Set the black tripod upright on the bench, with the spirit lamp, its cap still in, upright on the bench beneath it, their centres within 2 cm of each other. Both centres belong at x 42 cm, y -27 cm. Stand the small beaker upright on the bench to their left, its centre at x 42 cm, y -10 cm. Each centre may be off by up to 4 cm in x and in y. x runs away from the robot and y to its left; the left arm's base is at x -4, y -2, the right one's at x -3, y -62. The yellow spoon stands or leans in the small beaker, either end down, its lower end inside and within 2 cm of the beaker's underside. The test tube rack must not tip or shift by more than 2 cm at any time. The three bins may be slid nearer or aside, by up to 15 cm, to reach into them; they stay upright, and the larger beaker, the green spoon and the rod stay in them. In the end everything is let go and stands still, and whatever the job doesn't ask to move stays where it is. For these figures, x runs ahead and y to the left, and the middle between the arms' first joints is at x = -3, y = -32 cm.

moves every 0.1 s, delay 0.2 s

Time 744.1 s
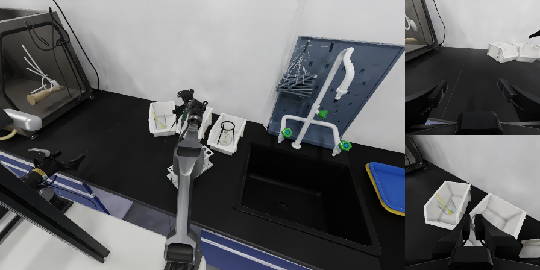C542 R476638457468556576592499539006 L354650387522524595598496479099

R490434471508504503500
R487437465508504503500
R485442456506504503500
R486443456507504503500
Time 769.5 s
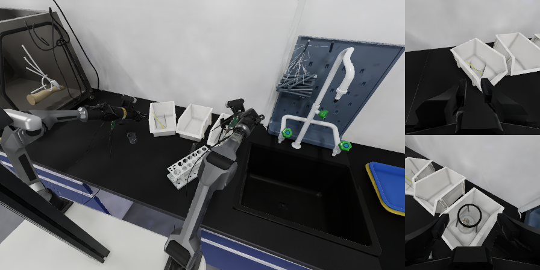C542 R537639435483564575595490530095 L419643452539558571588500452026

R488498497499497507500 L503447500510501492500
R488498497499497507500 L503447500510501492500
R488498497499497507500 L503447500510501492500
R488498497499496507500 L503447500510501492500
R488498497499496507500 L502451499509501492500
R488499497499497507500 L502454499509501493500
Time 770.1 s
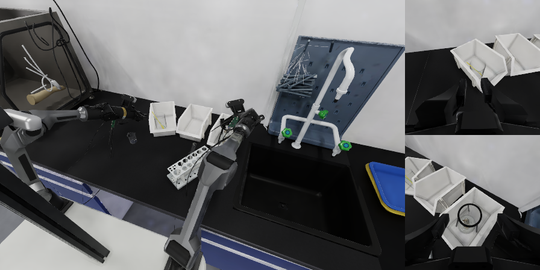C542 R537639435483564575595490530095 L419642452540557572588500452026

R488500496499497507500 L501455499508501493500
R488500496499497507500 L501455499508500493500
R488500497499497507500 L501455499509500493500
R488499497499497507500 L501455499509500493500
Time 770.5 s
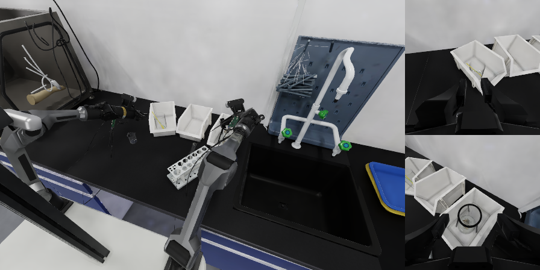C542 R537639435483564575595490530095 L420642452540557572587500451026

R489498497499497507500 L501455499508501493500
R488498497499497507500 L502456498508501494500
R488498497499497507500 L502456498508501494500
R488498497499497507500 L501456498508501493500
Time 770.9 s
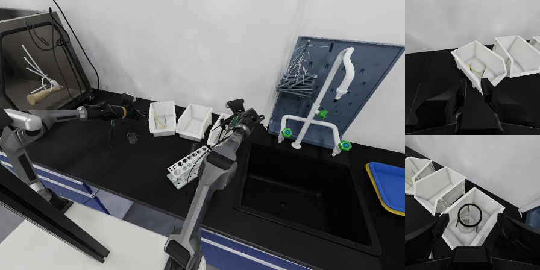C542 R537639435483564575595490530095 L420642453540556572588499452026

R488498497499497507500 L501456498508501493500
R488499497499497507500 L501456498508501494500
R488499497499497507500 L501456499508500494500
R490498497500497506500 L500456499508500493500
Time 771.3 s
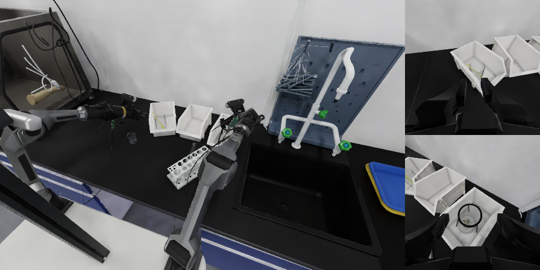C542 R537639435482564575595491530095 L420642453540557572587499451026

R491498498500497506500 L500456499508500494500
R491499498500497505500 L500457498508501494500
R491499497499498505500 L500457498508501494500
R492499497499498505500 L500457498508500494500
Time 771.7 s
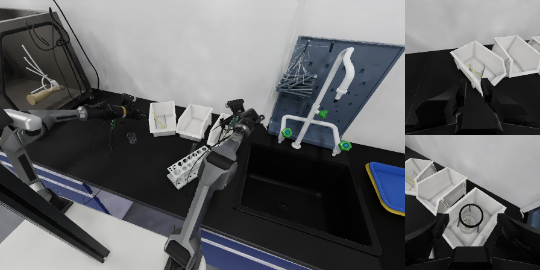C542 R536639435481564575595492531095 L420641453541556572587499451026

R490506504498497506500 L500457499508500494500
R488514509496497507500 L500457498508500493500
R486521514494496508500 L501457498508501494500
R485525514493496508500 L501457498508501494500
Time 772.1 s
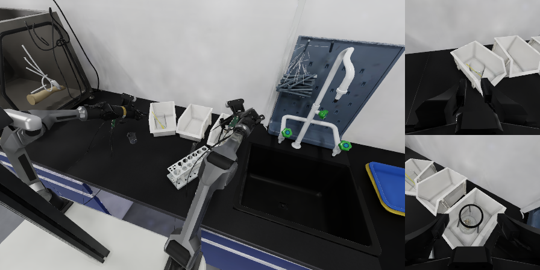C542 R536639436481564575595493531095 L420641453541556572587499452026

R484519509494496507500 L501457498508501494500
R485515505496497506500 L500457498508500494500
R487511503498497505500 L500457498508500493500
R488507503499497505500 L501457498508500493500
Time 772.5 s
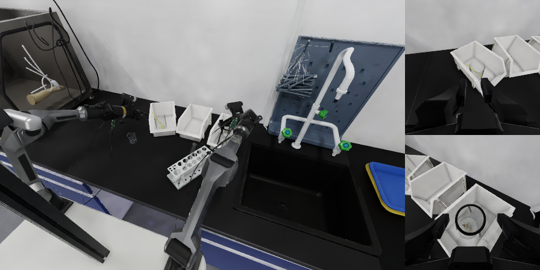C542 R535648440478567571595498532095 L420641453541556572587499451026

R490507502499498504500 L501457498508501494500
R491506502500498504500 L501457498508501494500
R491504502500498504500 L501457498508501494500
R491506501500498504500 L501457498508501494500
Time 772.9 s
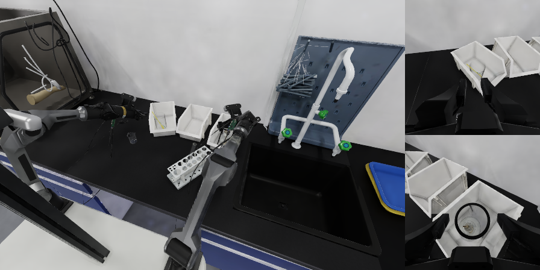C542 R534651441477568569595500532095 L420641453540556572588499452026

R490507501500498504500 L501457498508501494500
R490506501500498504500 L501457498508500493500
R490503501501498504500 L501457498508500493500
R490499501501498504500 L501457498508500493500
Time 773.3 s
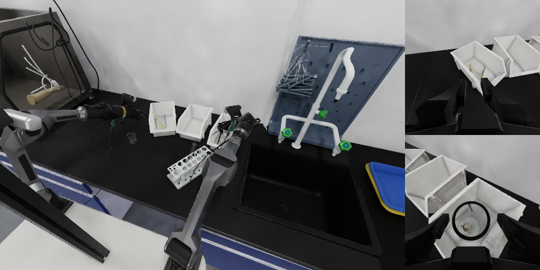C542 R535654441477569569595500532095 L420641453540556572587500451026

R490498500500498504500 L501457498508501494500
R490496500500498504500 L501457497508501494500
R490496500500498504500 L501458497508501494500
R490496500501497504500 L501457498508501494500
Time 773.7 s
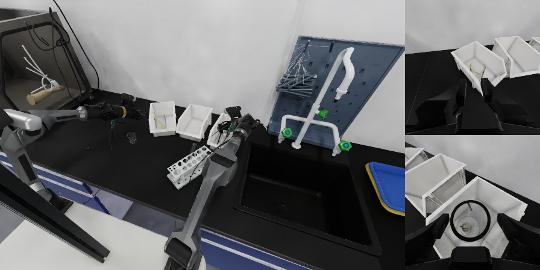C542 R535655442477569569595500531095 L420641453540556572588499452026

R490496499500497504500 L501457498508501494500
R490496499500497504500 L501457497508501494500
R489496499500498504500 L501457498508501494500
R489496499500497504500 L501457498508501493500
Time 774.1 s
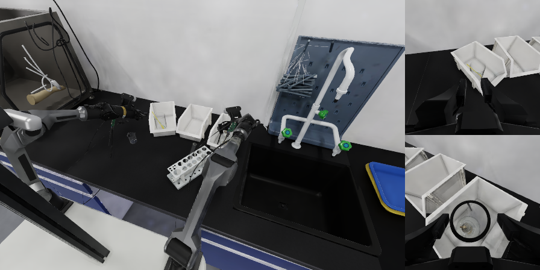C542 R535656442477568569595500531095 L420641453540556572588500452026

R489496499500497504500 L501457497508501493500
R489496498500498504500 L501457498508501493500
R489496498500498504500 L501458498508500494500
R489496499500498504500 L500458498508500494500
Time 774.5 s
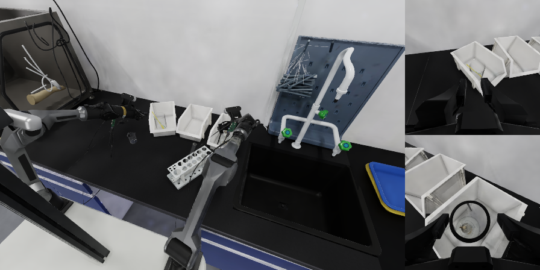C542 R535656442477568569595500531095 L420641453541556572587499451026

R490493499501497504500 L500458498507500493500
R490492499501498504500 L501458497507501494500
R490492499501498504500 L501458497508501494500
R489492500501497504500 L500458498508501494500
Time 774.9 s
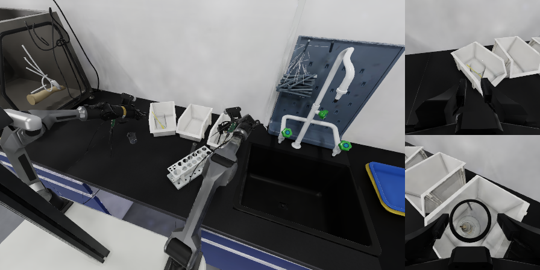C542 R535657442477569569595500531095 L420641453540556572588499452026

R490492499501497504500 L500458498507500494500
R489492499501497504500 L500458498508501494500
R488494499500497504500 L500458498508500494500
R488494499500497504500 L500458498508500494500
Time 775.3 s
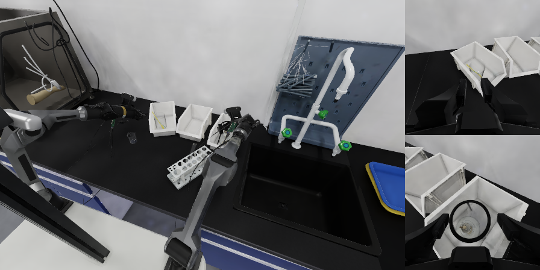C542 R535656442477569569595500531095 L420641453541556572587499451026

R489494499500497504500 L500458498507500494500
R489495499500497504500 L501458497507501494500
R488495498500497504500 L501458497508501494500
R488496498500497504500 L500458498508501494500
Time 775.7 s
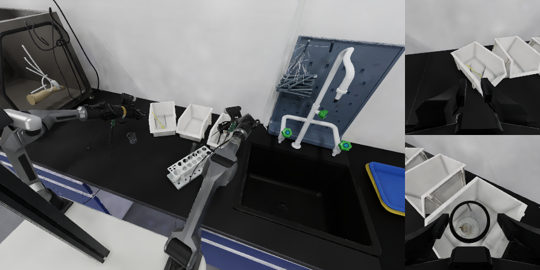C542 R535655442477568570595499531095 L420641453540556572588499452026

R488497498500497504500 L500458498507500494500
R489496498500497504500 L500458498508501494500
R489495498500498504500 L500458498508500494500
R489494498500498504500 L500458498508500494500
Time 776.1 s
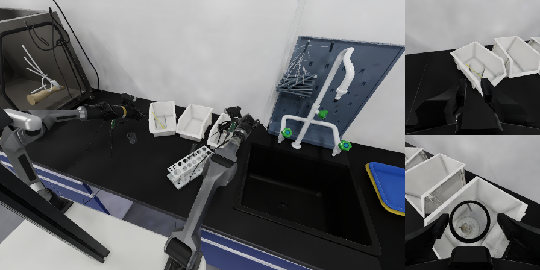C542 R535656442477568569595500531095 L420641453541556572587499451026

R489494498500498504500 L500458498507500494500
R490493499501498504500 L500458497507501494500
R490493499501498504500 L501458497508501494500
R490493499501498504500 L500458498508500494500
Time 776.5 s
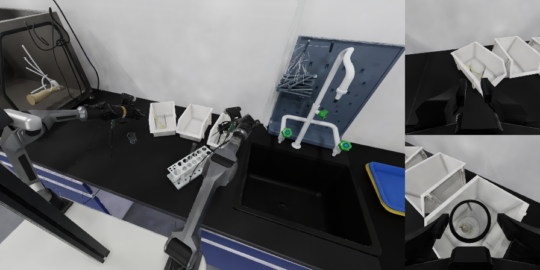C542 R535656442477569569595500531095 L420641453541556572587499452026

R489493499501498504500 L500458498508500494500
R489492499501498504500 L500458498508501494500
R491492499501498503500 L501458497507501494500
R493491499501498502500 L501458497508501494500
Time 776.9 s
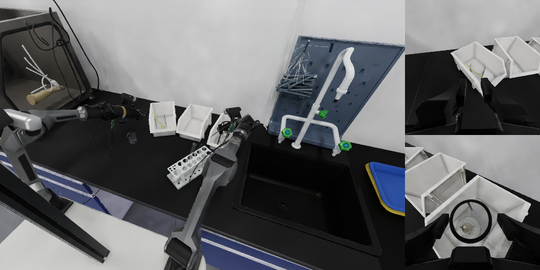C542 R534657442476569569595501531095 L420641453540556573588499452026

R493491499 L500458498508500494500
R493491499501498502500 L500458498507500493500
R493491499 L501458497507501494500
R493491499501498502500 L501458497508501494500
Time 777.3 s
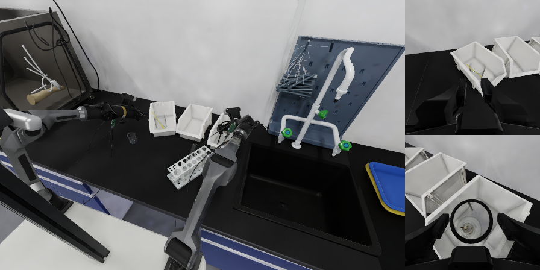C542 R534657442476568569595502531095 L420641453541556572588499452026

R493491499501498502500 L500458498508501494500
R492491499501498502500 L500458498508500494500
R492491499501498502500 L500458498508500494500
R492489501501498502500 L504457506508496494500
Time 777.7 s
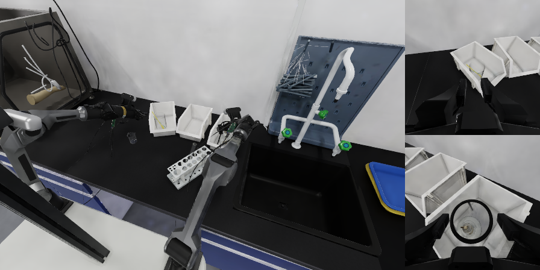C542 R534657442476568569595502531095 L420641453541556572587499451026

R491487503501498502500 L509457514508493494500
R491488503501498502460 L514460526508488494500
R491494500499498503460 L517465532508484495500
R492500498498498503460 L511467524507487496500
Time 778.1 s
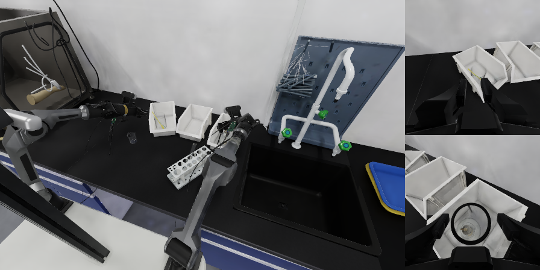C542 R534654443477567571595500532087 L422639457538553576590499456026

R492501498498498503460 L506468518507489496500
R492502498498498503460 L504468515508490496500
R493502497498498502460 L501464510508492496500
R493501497499498502490 L497461505508495496500
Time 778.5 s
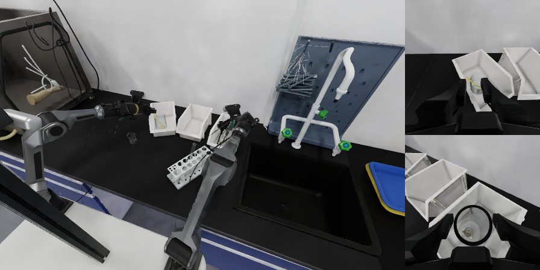C542 R533653444476567571595500532076 L427642465529553580594498467026

R492490495500498502490 L495456500508497497500
R491479492501498502490 L494454499508498497500
R490467489502498502490 L494454499508498497500
R489456487503498502490 L494454499508498497500
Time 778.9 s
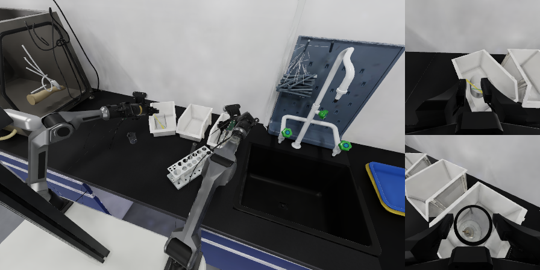C542 R533653443476567571595500532076 L428644467526552581596498471026

R489445487506499500490 L494454499508498497500
R490438487509499499490 L494454499508498497500
R492445489509499500490 L494454499508498497500
R493447490509499500490 L495458498507498497500
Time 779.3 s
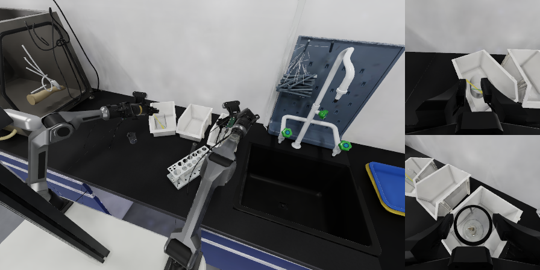C542 R531644441476566571594499533076 L428644468526552581596498471026

R494447490509500500490 L495460498506498497500
R494451490509499500490 L495461498506498497500
R484451495508501500490 L495461498506499498500
R474451500507503501490 L495462498506499498500
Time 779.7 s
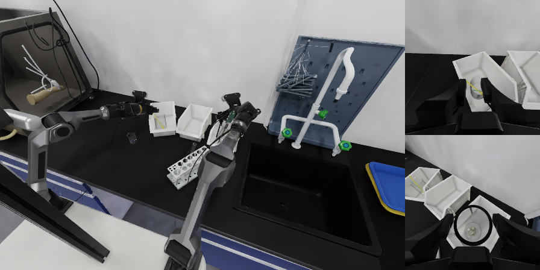C542 R530632439478562576594494532076 L428643468525551582596498471026

R471456503506503502490 L495462497506499497500
R462463505505504502490 L494463497506498497500
R458468506504505502490 L494463497505498497500
R458471506503507502490 L495463497506499497500
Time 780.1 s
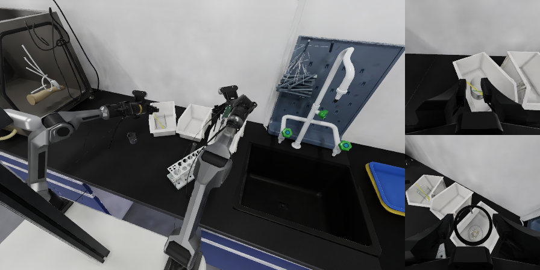C542 R525622438480560578595493530076 L428642468526551582596498471026

R457476503502508503490 L494463497506499498500
R458480499502508503490 L495463497506499497500
R460482497502508503490 L495463497506499498500
R461483496501507502490 L495463497506499498500
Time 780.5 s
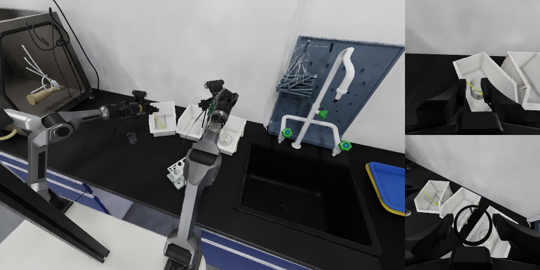C542 R510618440483561577597495525076 L428642468525551582596498472026

R461484495501508502490 L495463497506499498500
R462486495501508501490 L495463497506499498500
R463489493502508501490 L495463497506499498500
R464492493502507501490 L495468498505499498500
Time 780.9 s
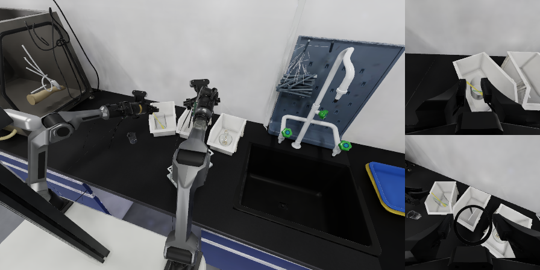C542 R495617437486565575598499519076 L428642468525551582596498472026

R464494493502507501490 L497479499503499499500
R471503491502506500490 L498491500
R477512490503505499490 L499497500
R482517489504505499490
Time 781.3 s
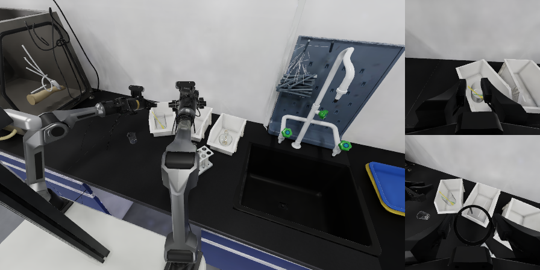C542 R480619433489568572599502513076 L427633467525546585596497473026

R490522491505504498490
R495525491505503498490
R499525493506501498490
R502514498506501498490
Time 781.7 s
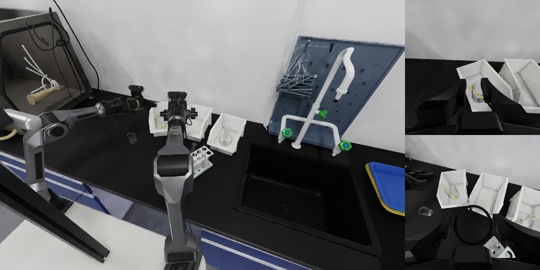C542 R473630427491571570600503509076 L427633468525546585596498473026

R502511502506500497490
R501509504507500497490
R501510505507500497490
R501510505506499497490
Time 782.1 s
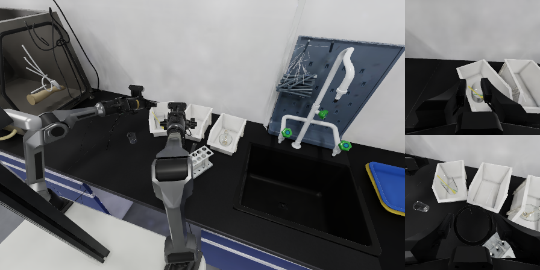C542 R472639423492571570600504508076 L427633467525547585596498473026

R502504506505499497490
R502501508505499497490
R502501508506499497490
R502502509506499497490
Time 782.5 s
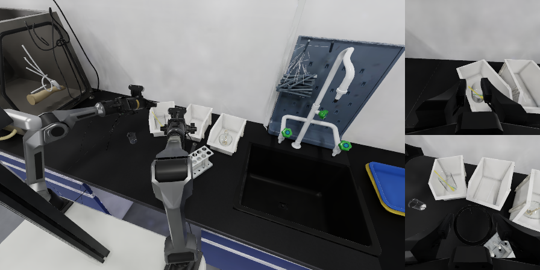C542 R472644421492571570600504507076 L427633467525547585596498473026

R502504508505499497490
R501503508504499497490
R501504509504499497490
R501504509504499497490
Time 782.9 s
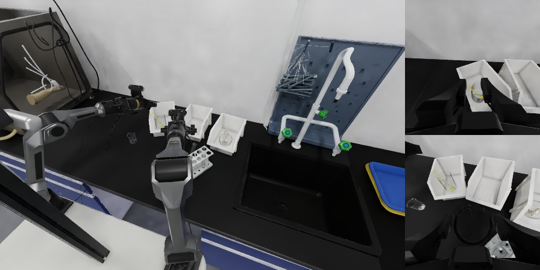C542 R472646421492570571600504507076 L427633467525546585596498473026

R501503509504499497490
R501501509504499497490
R501500508504499497490
R501500508504498497490
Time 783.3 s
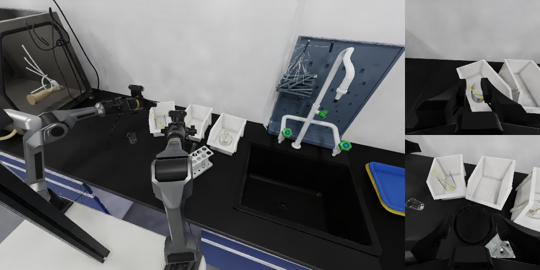C542 R472647421492569572600504507076 L427633467525546585596498473026

R501500508503498497490
R502499509503498497490
R502498509504499497490
R503498509504499497490
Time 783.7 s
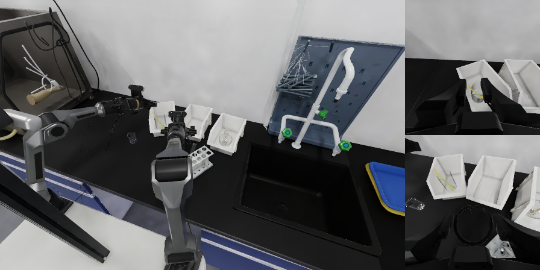C542 R472648421492569572600504507076 L427633467525546585596498473026

R503499509503499497490
R503498509503499497490
R503498509504499497490
R503498509504500497490
R503498509504499497490
R503499509503499497490
R503498509503499497490
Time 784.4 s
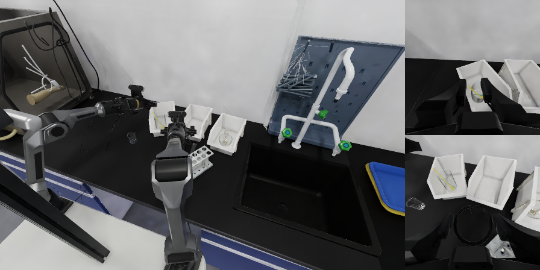C542 R472648421492569572600504507076 L427633467525546585596498473026

R503498509504499497490
R503498509504499497490
R503498509504499497490
R503499509503499497490
R503498509504500497490
R503498509504500497490
R503498509503499497490
R502498509503499497490
R502498509504499497490
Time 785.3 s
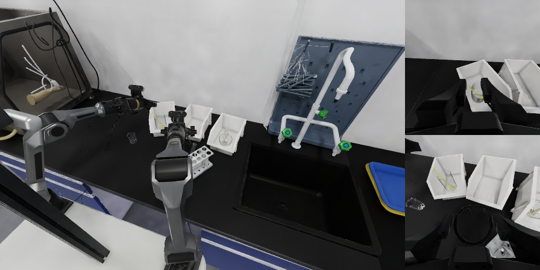C542 R472648421492569572600504507076 L427633467525546585596498473026

R502498509504499497490
R503506511504499496490 L502514499498500501500
R504513514505498495490 L504528498496500502500
R504515513505498495490 L505538497495500503500
R503515511504498495490 L505546497493501505500
R503511509504498496490 L504537498495501504500
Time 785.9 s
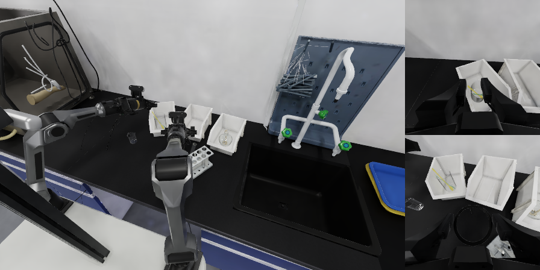C542 R472650422492569572600503507076 L428635467525547584596497473026

R503508509504499496490 L503523499497501503500
R502504509504499497524 L502514499
R502503509504499497524 L502510500
R502502508503498497519 L501510500
